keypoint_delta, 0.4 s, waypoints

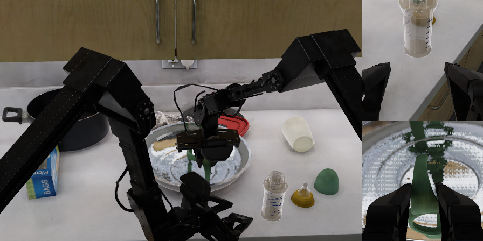R 64 603 833, -1 98 22, -99 2 -13, 23. L 122 598 650, 78 24 58, 60 0 -80, 56. Camera 670, 0 49 87, 100 0 0

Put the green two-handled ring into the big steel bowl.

R498500501535500504462500495 L500500500503500496498500503
